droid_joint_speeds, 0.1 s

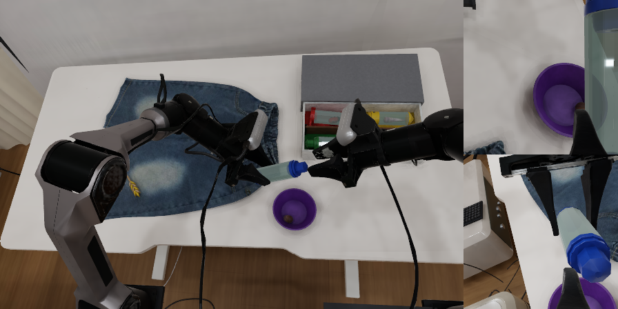R joints 11 97 -48 74 59 -101, 274 -64 223, 2 84 -54, 90 -26 -36, 41. L joints -18 116 -68 -56 67 110, 276 41 160, -31 -71 -64, -95 19 25, 35. Camera 1 1 856, 41 15 -90, 5 -99 -14

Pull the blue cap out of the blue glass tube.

[0.18, 0.11, 0.02, 0.20, -0.16, -0.13, 0.59, 0.00, 0.00, -0.01, 0.00, 0.00, 0.00, 1.00]
